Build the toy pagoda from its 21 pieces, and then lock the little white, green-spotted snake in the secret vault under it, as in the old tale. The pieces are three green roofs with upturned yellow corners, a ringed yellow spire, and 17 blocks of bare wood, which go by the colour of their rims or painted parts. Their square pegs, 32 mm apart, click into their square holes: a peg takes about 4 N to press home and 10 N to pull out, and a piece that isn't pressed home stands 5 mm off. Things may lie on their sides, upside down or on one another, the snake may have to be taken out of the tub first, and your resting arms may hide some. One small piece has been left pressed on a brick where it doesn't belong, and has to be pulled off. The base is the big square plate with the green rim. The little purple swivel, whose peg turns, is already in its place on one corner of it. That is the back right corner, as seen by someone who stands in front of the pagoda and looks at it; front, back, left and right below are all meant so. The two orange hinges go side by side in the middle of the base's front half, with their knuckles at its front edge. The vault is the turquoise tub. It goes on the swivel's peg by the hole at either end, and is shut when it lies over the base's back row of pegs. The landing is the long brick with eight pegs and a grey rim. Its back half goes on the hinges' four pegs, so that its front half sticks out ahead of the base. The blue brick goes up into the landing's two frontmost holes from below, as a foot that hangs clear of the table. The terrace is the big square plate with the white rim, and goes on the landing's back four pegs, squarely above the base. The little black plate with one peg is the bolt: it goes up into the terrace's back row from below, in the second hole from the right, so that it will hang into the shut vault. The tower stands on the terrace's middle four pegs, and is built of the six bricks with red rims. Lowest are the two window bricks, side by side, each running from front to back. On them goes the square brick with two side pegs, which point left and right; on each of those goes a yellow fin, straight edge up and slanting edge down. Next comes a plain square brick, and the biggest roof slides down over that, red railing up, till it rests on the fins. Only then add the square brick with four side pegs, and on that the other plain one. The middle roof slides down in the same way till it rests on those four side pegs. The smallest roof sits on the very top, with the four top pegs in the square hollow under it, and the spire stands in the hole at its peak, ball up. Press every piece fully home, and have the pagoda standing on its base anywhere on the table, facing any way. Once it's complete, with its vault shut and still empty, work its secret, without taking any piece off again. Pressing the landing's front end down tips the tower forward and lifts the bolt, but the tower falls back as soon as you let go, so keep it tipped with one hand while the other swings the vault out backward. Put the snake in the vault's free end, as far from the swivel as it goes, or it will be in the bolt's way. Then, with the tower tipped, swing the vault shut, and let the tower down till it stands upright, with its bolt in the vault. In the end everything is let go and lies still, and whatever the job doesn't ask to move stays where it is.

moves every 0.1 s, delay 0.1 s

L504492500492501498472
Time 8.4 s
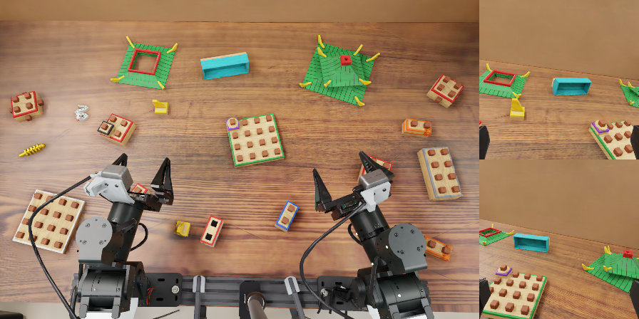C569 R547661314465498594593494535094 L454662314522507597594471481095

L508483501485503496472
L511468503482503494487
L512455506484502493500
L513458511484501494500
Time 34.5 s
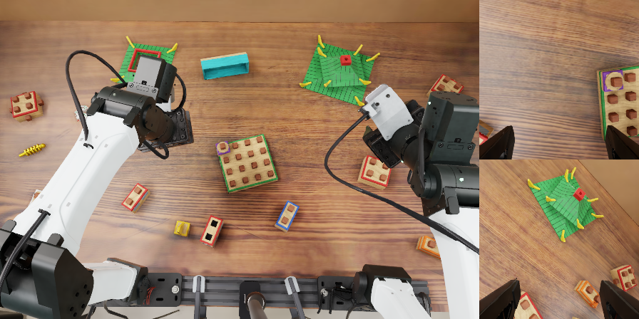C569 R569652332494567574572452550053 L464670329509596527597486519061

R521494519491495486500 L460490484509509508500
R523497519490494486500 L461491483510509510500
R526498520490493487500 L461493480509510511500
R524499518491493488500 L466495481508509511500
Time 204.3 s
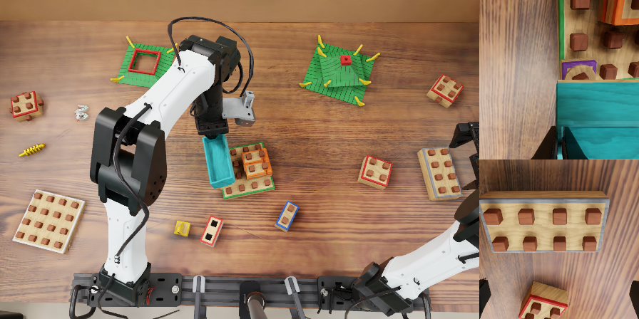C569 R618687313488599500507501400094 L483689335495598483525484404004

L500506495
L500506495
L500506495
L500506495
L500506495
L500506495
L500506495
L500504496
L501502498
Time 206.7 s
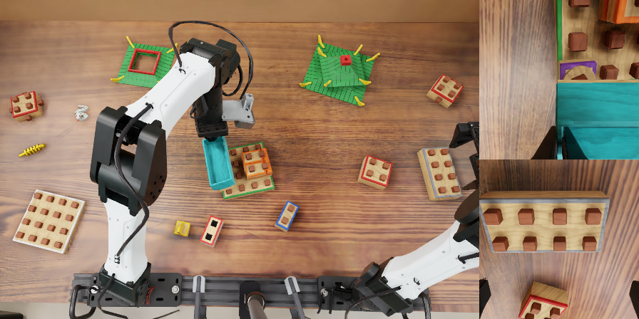C569 R618687313488599500507501400094 L483691334494598482525484404004

L500503499
L500503499
L500503499
L500503499
L500503499
L500503499
L499503499
L499503499
L499503499
L500503499
L500503499
L499504499
L499503499
L499503499
L500504499
L500503499
L499503499
L499503499
L500503499
L500504499
L499504499
L499504499
L499504499
L500504499
L500504499
L500504499
L499504499
L499504499
L499504499
L499504499
L500504499
L500504499
L500504499
L499505499
L499505499
L499505499
L499505499
L500505499
L500505499
L499505499
L499505499
L500505499
L500505499
L499505499
L501504498
L502503497
L503502497
L504502496
L504501496
L505500496500499499497
L506500496
L507499495
L507499496
L507499496
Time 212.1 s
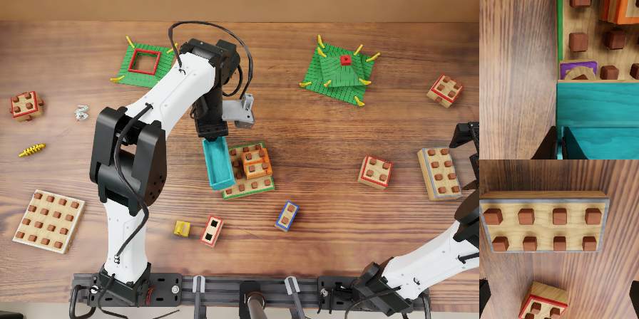C569 R618687313488599500507501400094 L483691334495598482525484405004

L507499496
L507499496
L507499496
L507499496
L507499496
L507499496
L507499496
L507499496
L509499495499501498497
L511499493499501497497
L511499494499501497497
L511499493
L511499493
L511499493
L511499494
L511499494
L511499494
L511499494
L511499494
L511499494
L512499493499501497497
L514498492498501496497
L514498492498501496497
L514499492498501496497
L514499492498501496497
L514498492498501496497
L513498492498501496497
L513499492498501496497
L514499492498501496497
L513499492498501496497
L513499492498501496497
L514498492498501496497
L514494492498501496497
L514491492498501496497
L513491493503501503497
L512491495507500510497
L506492497511499517497
L503493498513499519497
L501494498509498514497
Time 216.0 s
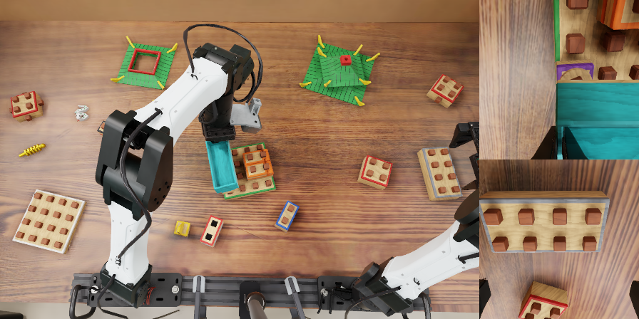C569 R618687313488599500507501400094 L485691332484598488525492403004

L499495499506498508497
L499496499503498504497
L499496499502498502497
L499496500502499502497
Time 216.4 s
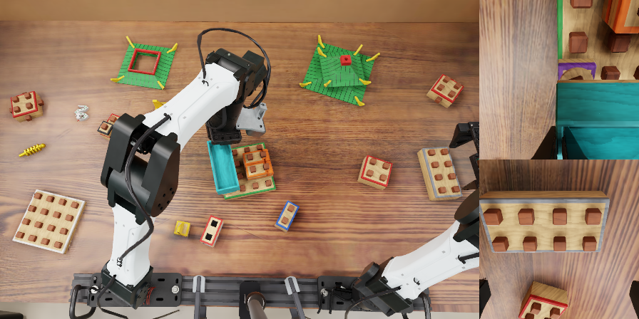C569 R618687313488599500507501400094 L486690332476597493526499403004

L499496500502499502497
L499496500
L499496500
L499492500501500501497
L500487501500500500497
L498488502499494496497
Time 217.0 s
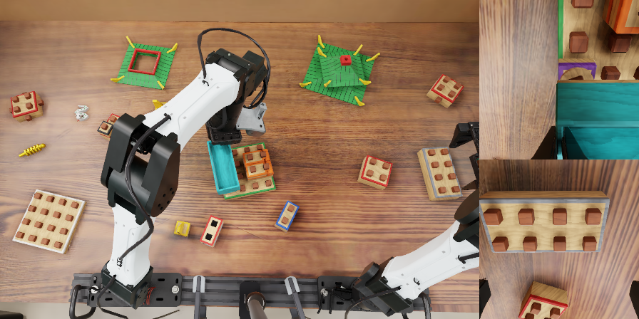C569 R618687313488599500507501400094 L485690332476597492526499404004

L497490504498488492497
L497491506498483489497
L495491507498480489497
L496491506497479488497
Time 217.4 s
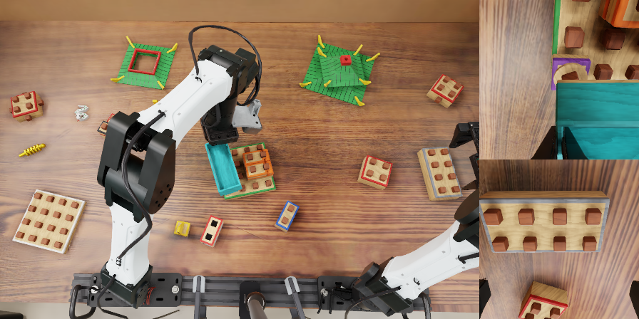C569 R618687313488599500507501400094 L484690331483597485536492407004

L497492504497479488497
L500492503498485491497
L501492502500491495497
L503492501501495497497
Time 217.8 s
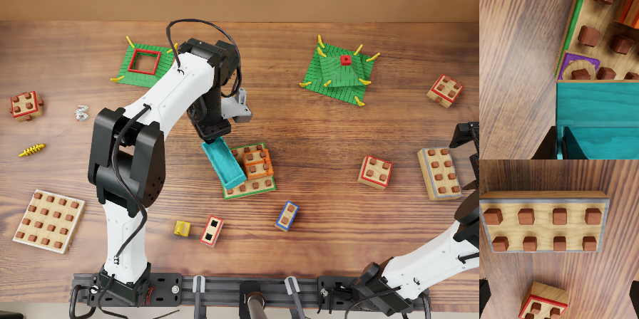C569 R618687313488599500507501400094 L483690332495598479551485415004

L502492502501497498497
L501492502
L500492502
L500492502
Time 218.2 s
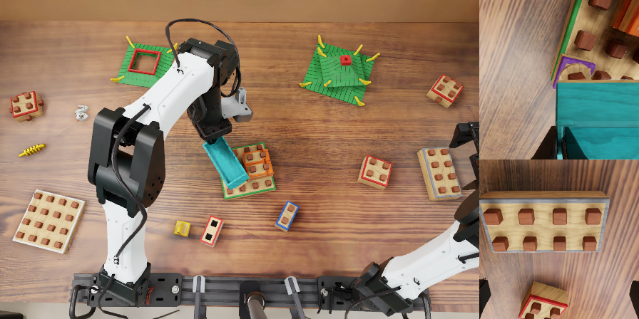C569 R618687313488599500507501400094 L483690332496598478553483417004

L500492503
L500492503
L500492503
L500492503
L500492503
L499492503
L500492503
L500493504
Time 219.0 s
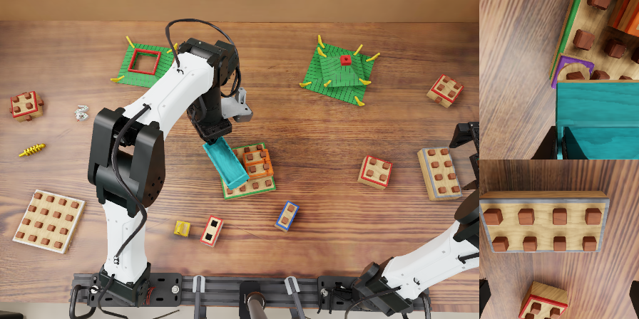C569 R618687313488599500507501400094 L483690332496597478553483417004

L500493504
L500493504
L500493504
L500493504
L500493504
L500493503
L501495502
L500495501
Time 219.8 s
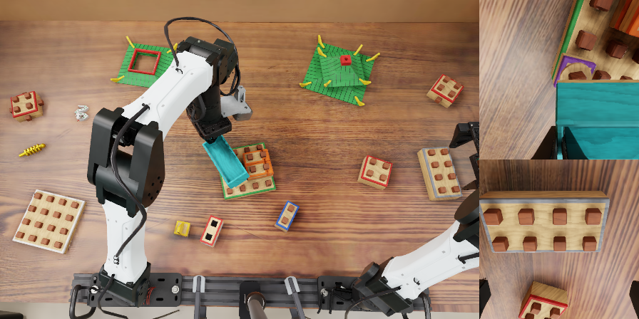C569 R618687313488599500507501400094 L483689332497598478554483417004

L501495502
L501495501
L501495502
L500496501
L500496501
L501496501
L501496501
L501498501
L502500501
L502501501
L503503500
L502503499
L502502499
L501502498
L501502498
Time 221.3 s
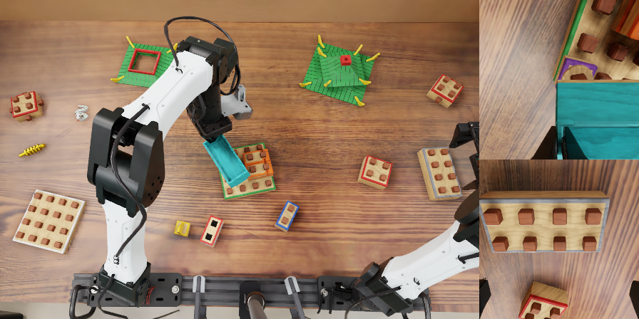C569 R618687313488599500507501400094 L484689333497598479554484417004

L501502498
L501502498
L501502498
L501502498
L501502498
L501502498
L501502497
L500502496
L500501497
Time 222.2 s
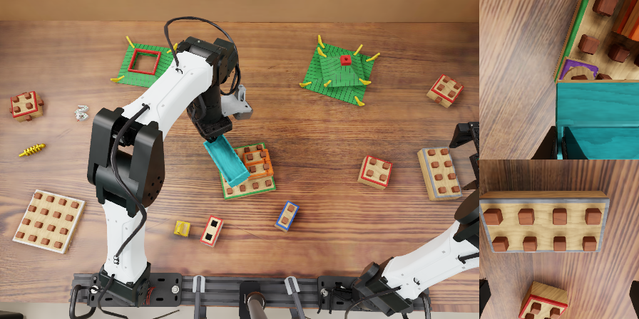C569 R618687313488599500507501400094 L484690333497598479554484417004

hold
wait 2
L500500500
L500501500
L500502500
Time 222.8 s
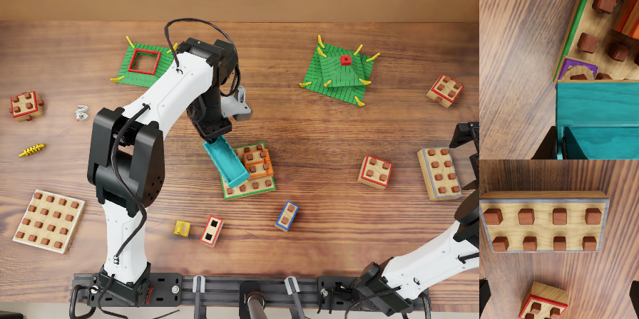C569 R618687313488599500507501400094 L483690333497598479554484417004

L499503499
L499502499
hold
hold
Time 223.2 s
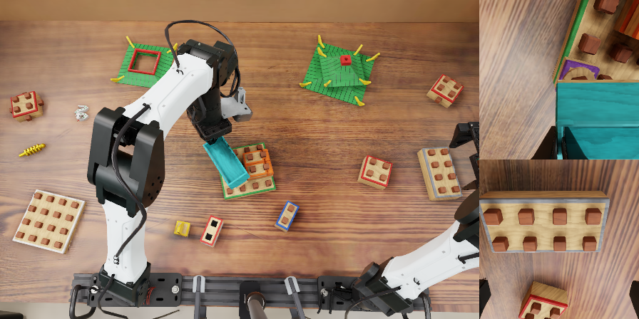C569 R618687313488599500507501400094 L483691333497598479554484417004

hold
L503500499
L506500499
L506500499
L506500499
L507500499500500499497
L507501498
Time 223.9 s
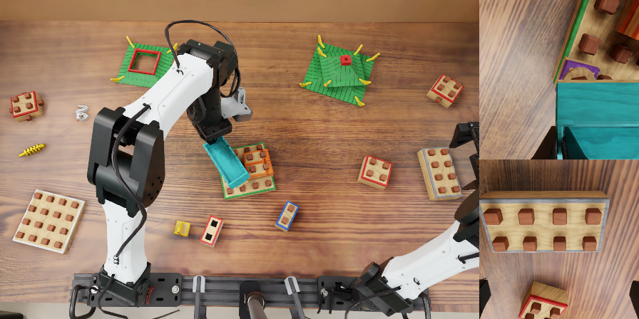C569 R618687313488599500507501400094 L484691333497598479555484418004

L507501498
L507501498
L507501498
L507501498
L506501499
L504501499
L503501499
L503501499
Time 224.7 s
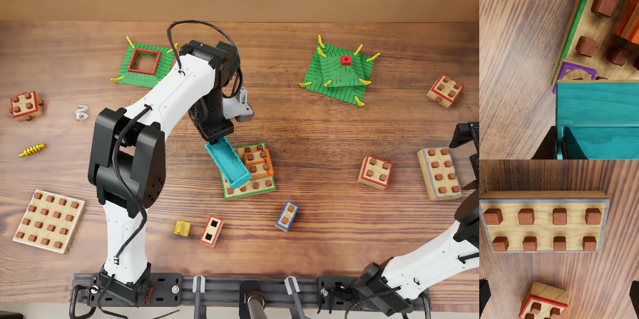C569 R618687313488599500507501400094 L484691332497598479554484418004

L503501499
L503501499
L503501499
L502501499
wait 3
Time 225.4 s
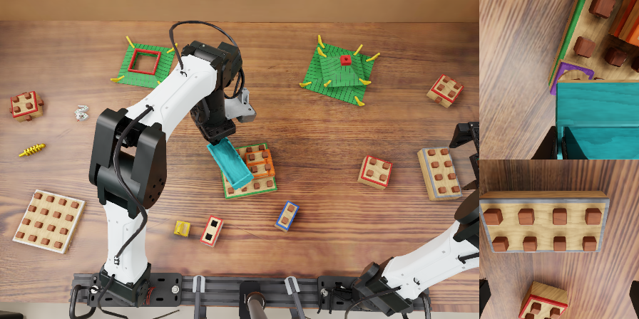C569 R618687313488599500507501400094 L486691332498598479554484417004

hold
L501500500499501499497
L504499501
L507499502500503498497
L508499503500503498497
L506499503
L504499504
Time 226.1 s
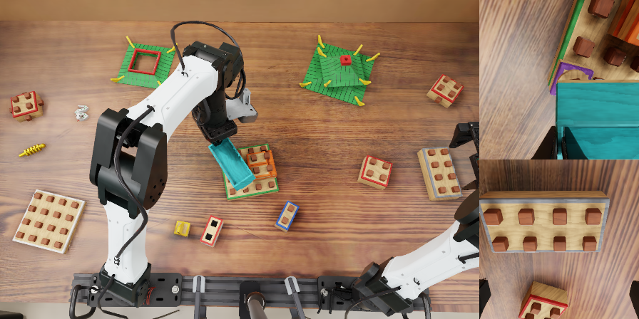C569 R618687313488599500507501400094 L487691331499598479553483417004

L503499505
L502499505
L502499505
L503499505
L502499505
L502499505
L502499505
L502499505
L502499505
L502499505
L501500504
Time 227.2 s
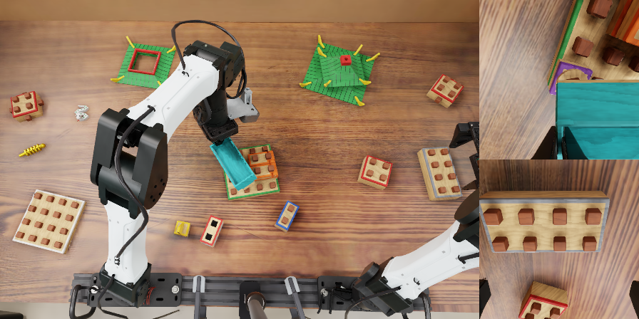C569 R618687313488599500507501400094 L488690332500598479552482417004

L499501502
L498502502
L497502502
L497502502
L497502501
L497502502
L497502502
L497502501
L497502502
L497502501
L497502501
L497502501
L497502501
L497502501
L497498501
L497494501
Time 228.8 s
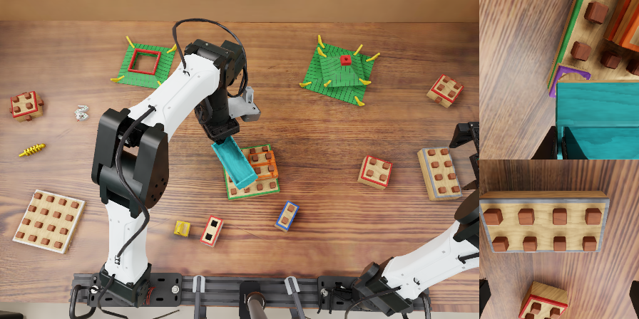C569 R618687313488599500507501400094 L488690332501598479551481416004

L499494501502500509497
L502495502505501516497
L503497501507501522497
L500499502508499526497
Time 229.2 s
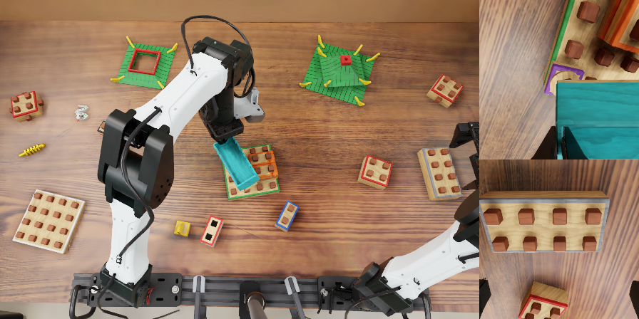C569 R618687313488599500507501400094 L490688331493598479550485414004

L494499505507497520497
L490499509507496513497
L489498508505496508497
L490497507504497506497
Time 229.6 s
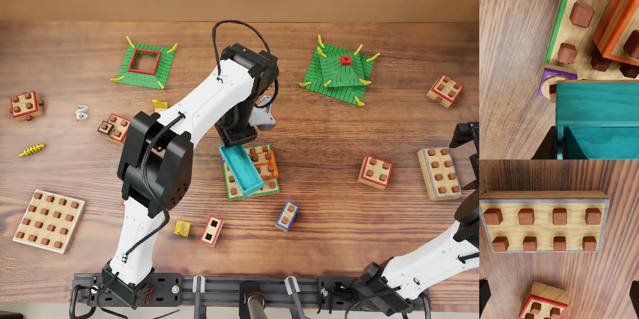C569 R618687313488599500507501400094 L493689329478596483549496413004

L491497506504497505497
L491498506503497504497
L492498505503497504497
L492498505503498504497
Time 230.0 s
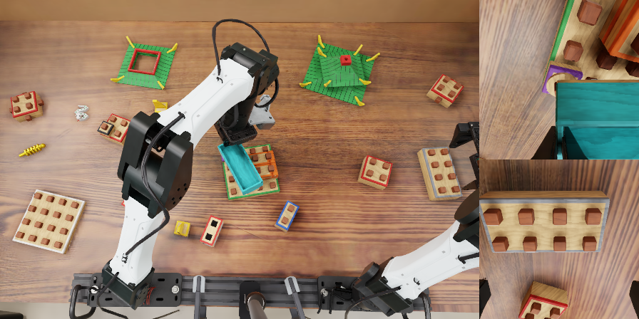C569 R618687313488599500507501400094 L492689330477596484550498413004

L492498505503498504497
L492498505503498504497
L492498505502498503497
L493498505502498503497
L493498505502498503497
L493499504502498503497
L493499504502498503497
L492499504502498503497
L492499504502498503497
L492499504502498503497
L492499504502498503497
L493499504502498503497
L493499504502498503497
L494499503502498503497
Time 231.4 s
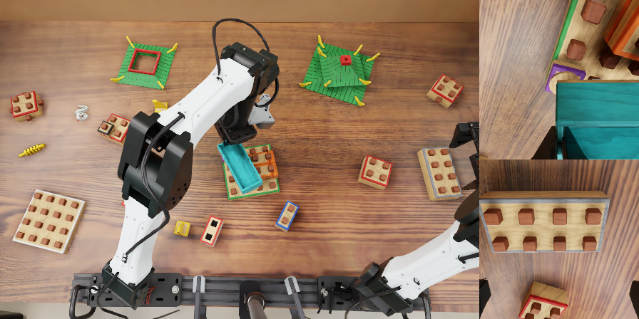C569 R618687313488599500507501400094 L492689330476596485550499414004

L495499503501498502497
L495499502
L495499502
L494499503501498502497
L492498504501497502497
L493500504501497502497
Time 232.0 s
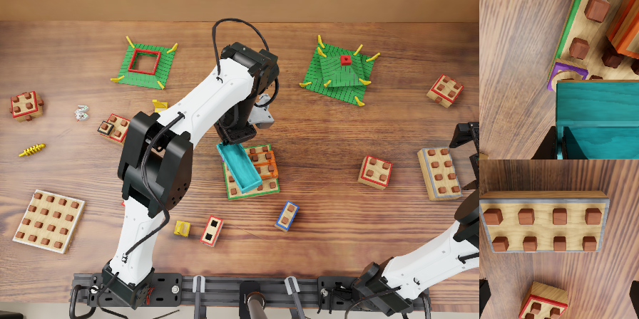C569 R618687313488599500507501400094 L491689331475596485551500414004

L494502504502498502497
L495502503
L496502502
L496502501
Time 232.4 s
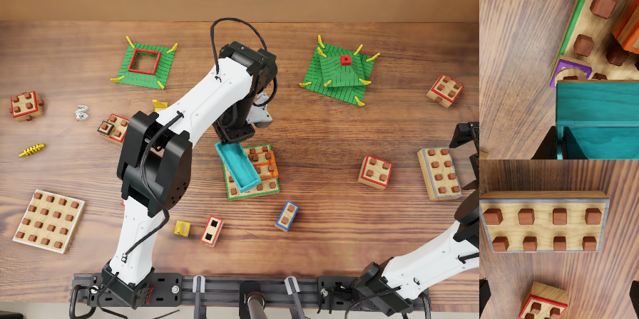C569 R618687313488599500507501400094 L491689331475596485552500414004

L496502501
L496502501
L496502501
L496502501
L496502501
L496501500
L496501499
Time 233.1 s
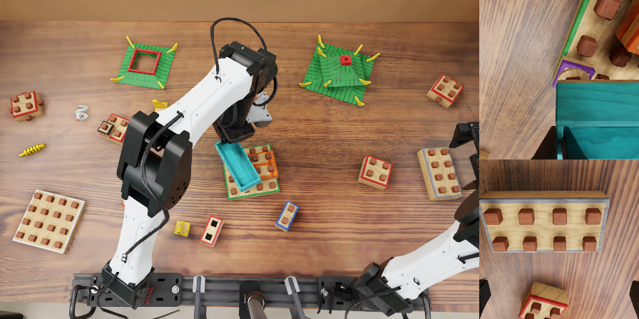C569 R618687313488599500507501400094 L491689332475596486552502414004

L497501499
L497502499
L497502499
L497501499
L497501498
L498502498
L498502498
L497501498
L497501498
L498501498
L498501498
L498501498
L498501499
L498501498
L498501499
L498501499
L498501499
L498501499
L498501499
L498501499
L498501499
L498501499
hold
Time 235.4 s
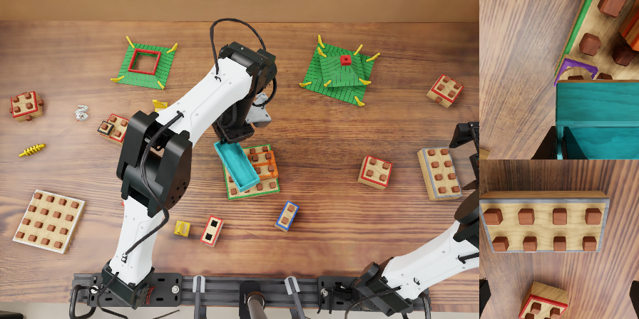C569 R618687313488599500507501400094 L490689332474595486552502415004

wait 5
L500500501
L501500501
L501501502
L502501502
L502501502
L502501502
L502501502
L502501502
L502501502
L502501502
L502501502
L502500502
L502499502
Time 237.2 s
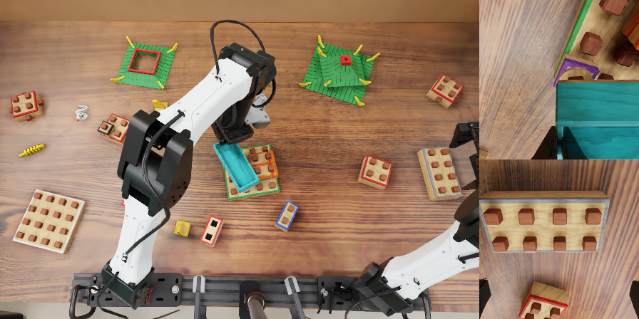C569 R618687313488599500507501400094 L490690331473595485552502415004

L502498502
L501498502
L502498502
L502498502
L502498502
L502498502
L502498502
L502498502
L502498502
L501498502
L501498502
hold
L501499501
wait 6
L501501500
L500503500499500500497
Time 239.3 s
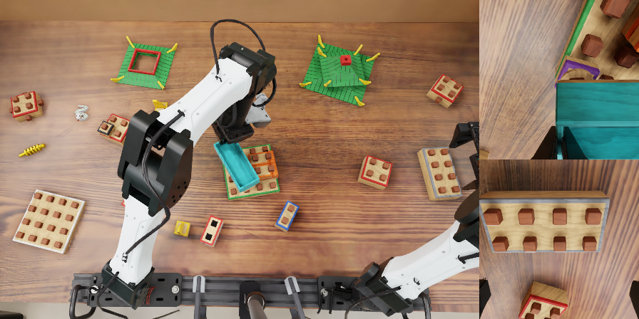C569 R618687313488599500507501400094 L490690332474595486552502415004

L500504499
L500505499498500501497
L499510498497500502497
L499515497496500502497
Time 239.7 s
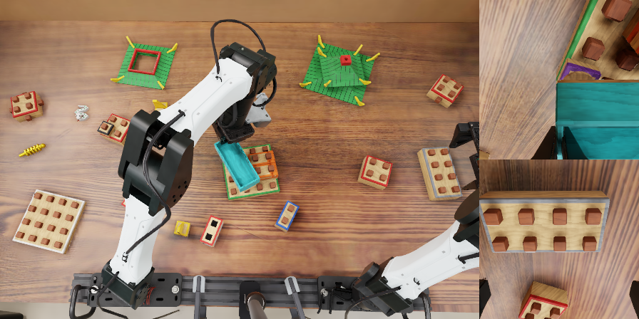C569 R618687313488599500507501400094 L490690332474595486552502415004

L498519495495500503497
L497522493494500503497
L497524493493500503497
L497524493493500504497
L497527492493500504497
L496530491492499504497
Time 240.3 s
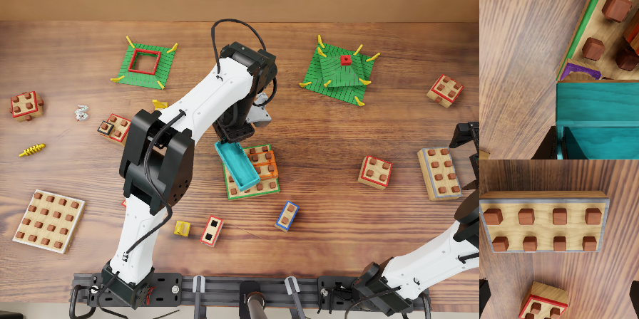C569 R618687313488599500507501400094 L490690332473595485552502415004

L496533490491499504497
L496535490491499505497
L496534490491499505497
L496534490491499505497
L496534490491499504497
L496534490491499504497
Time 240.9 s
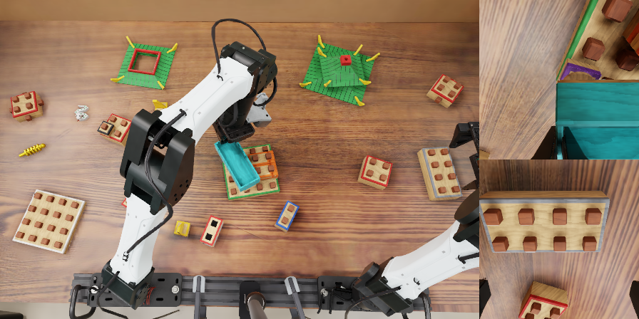C569 R618687313488599500507501400094 L490690332473595485552502415004

L496534490491499504497
L496534490491499504497
L496534490491499504497
L496534490491499504497
L496527491493500504497
L497519492494500503497
L498512494495500502497
L499505495497500501497
L499506495497500501497
L500506496497500501497
L500506496497500501497
L500507496
L500507496
L500507496
L500506496
L500506496
L500507496
L500507496
L500506496
L500506496
L500507496
L500506496
L500506496
L500507496
L500506496
L500507496
L500507496
L500507496
L500506496
L500506496
L500507496
L500507496
L500506496
L500506496
L500507496
L500506495497500501497
L499506495497500501497
L499505494496500501497
L499505493496500501497
L499505493496500501497
L499505493496500501497
L499505493496500501497
L499505493496500501497
L499505493496500501497
L499505494497500501497
L499505495497500501497
L499504496
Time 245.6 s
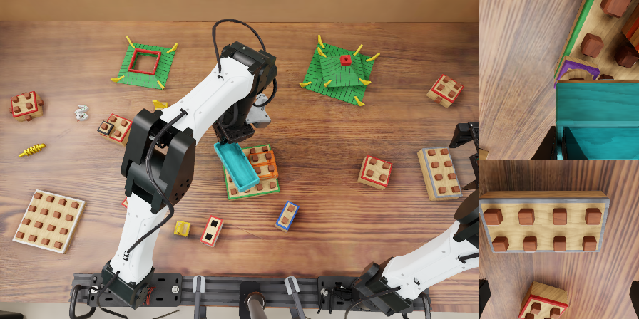C569 R618687313488599500507501400094 L490691332472595483552501415004

L499503497
L499500498
L500499498
L500499497
L500499498
L499499498
L500499498
L500499498
L500499498
L500499498
L500499498
L500499498
L500499498
L499499498
L499499498
L499500498
L500500498
L500499498
L500500498
L500500500500504500497
L500500501501507499497
L500500501502511499497
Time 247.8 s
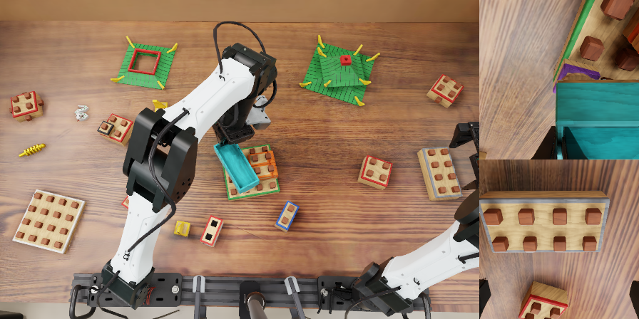C569 R618687313488599500507501400094 L490692331472594482552500415004

L500500501502513499497
L500498500502515499497
L500495501503516499497
L500496500502516499497
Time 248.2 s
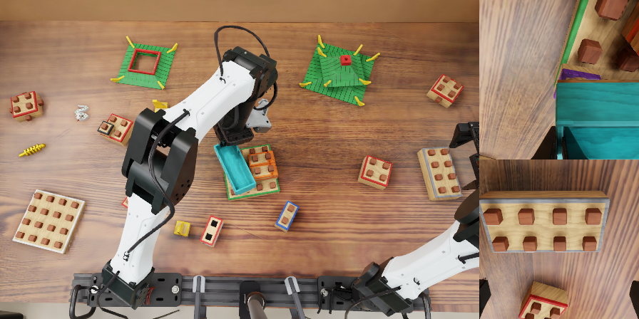C569 R618687313488599500507501400094 L490693331471595485544500410004

L500496500502516500497
L500496500502516500497
L500496500503516499497
L499501499501512500497
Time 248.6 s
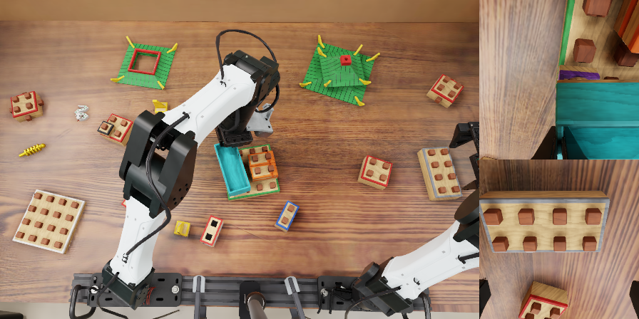C569 R618687313488599500507501400094 L490693331471595490532500405004

L499505497499509501497
L498507496498506501497
L498508496498504501497
L497510495497503501497
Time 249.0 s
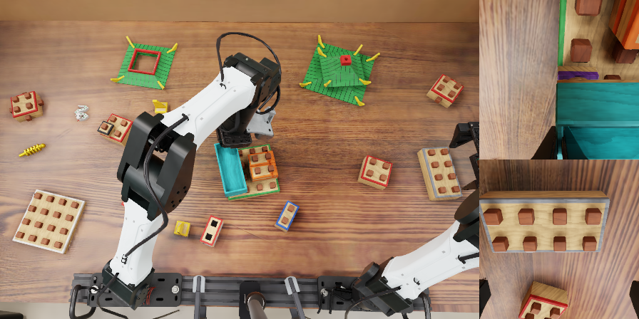C569 R618687313488599500507501400094 L490693331470595493526501403004

L497513494497503502497
L497516494496503502497
L496518493495502503497
L496518493495502503497
